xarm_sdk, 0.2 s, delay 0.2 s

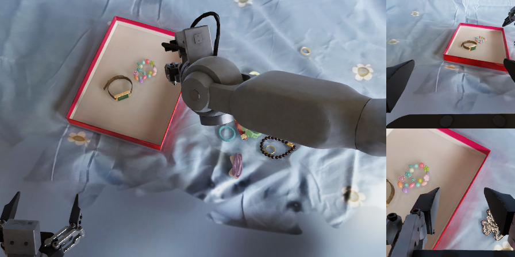R 714 -48 100, 66 8 -75, 11 -99 -1, 52. L 418 213 191, 95 -15 -26, -16 -99 -1, 98. Camera 101 6 997, 45 -5 -89, -12 -99 0
right.set_servo_cartesian([713.9, -48.1, 99.7, -179.4, -41.8, 6.0])
right.set_gripper_position(448)
left.set_servo_cartesian([417.7, 213.5, 190.9, -177.6, -74.7, -11.6])
left.set_gripper_position(850)

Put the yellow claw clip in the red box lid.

right.set_servo_cartesian([612.8, -218.0, 101.6, -180.3, -26.5, -10.8])
right.set_gripper_position(452)
